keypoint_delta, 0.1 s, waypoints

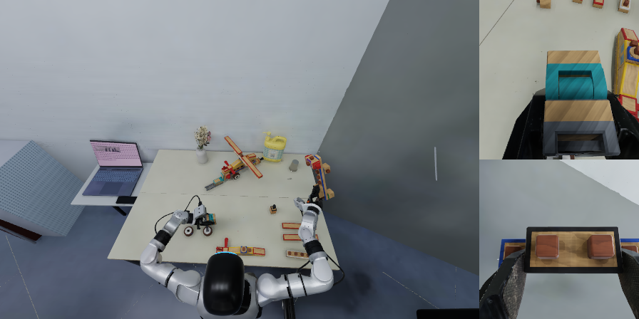R 366 746 431, 50 8 86, -36 -89 28, 63. L -147 908 364, 84 53 15, 22 -8 -97, 31. Camera 1066, 0 76 65, 100 1 0

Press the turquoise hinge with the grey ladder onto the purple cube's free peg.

R492490506477410526485491493 L526502483514453552524453489
